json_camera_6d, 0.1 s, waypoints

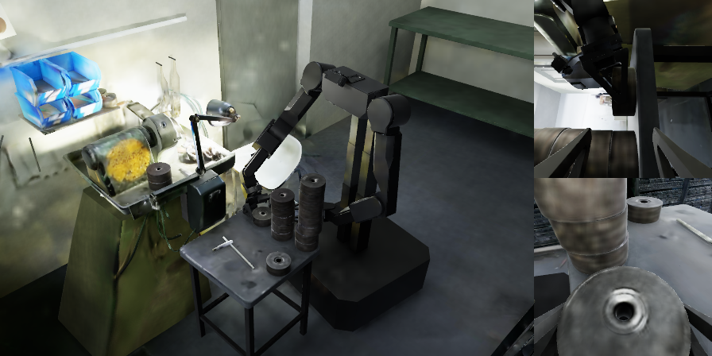R -17 166 2068, 36 77 -52, -92 22 -32, 97. L 114 156 2090, -100 3 -5, 0 82 57, 60. Camera 1332, 0 -83 -56
{"right": {"position": [-0.017, 0.166, 2.068], "rotation": [0.137, -0.595, -0.792, -0.922, 0.217, -0.322], "gripper": 0.097}, "left": {"position": [0.114, 0.156, 2.090], "rotation": [-0.061, -0.566, 0.822, -0.003, 0.824, 0.567], "gripper": 0.060}}

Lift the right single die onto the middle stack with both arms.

{"right": {"position": [0.022, 0.150, 2.086], "rotation": [0.150, -0.606, -0.781, -0.903, 0.237, -0.358], "gripper": 0.075}, "left": {"position": [0.115, 0.156, 2.090], "rotation": [-0.060, -0.565, 0.823, -0.002, 0.825, 0.566], "gripper": 0.060}}
